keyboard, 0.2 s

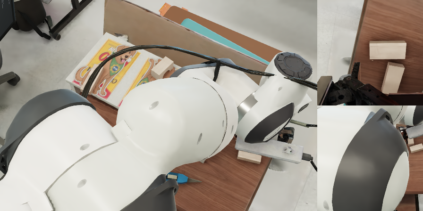R 244 893 415, 1 100 1, -97 1 26, 86. Camera 962, 0 86 51, 100 0 0

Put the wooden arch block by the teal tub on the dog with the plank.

> f17 s1
